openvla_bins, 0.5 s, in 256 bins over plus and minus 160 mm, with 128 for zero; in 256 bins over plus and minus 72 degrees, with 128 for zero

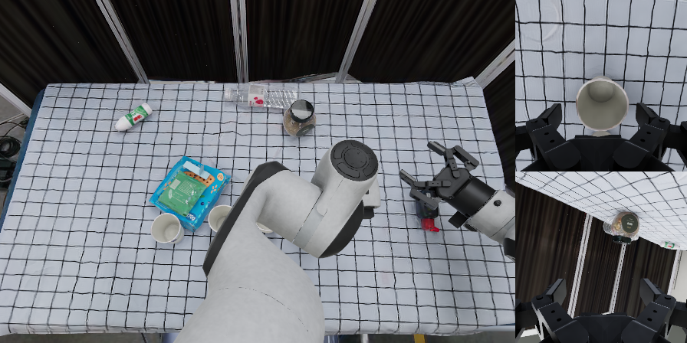R 358 -28 725, -63 -62 46, -72 69 -5, 85. L 143 97 764, 2 35 94, 1 94 -35, 85. Camera 858, -1 -35 -94

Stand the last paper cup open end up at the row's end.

128 128 128 128 128 128 255 128 118 101 128 128 128 254
